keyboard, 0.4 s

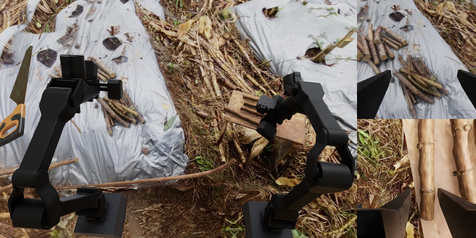R 326 704 446, -28 95 15, 54 2 84, 34. L -264 553 510, 5 63 78, 100 1 -7, 86. Camera 838, 0 83 56, 100 0 0

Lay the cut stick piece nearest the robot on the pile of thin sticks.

R> f1 x34
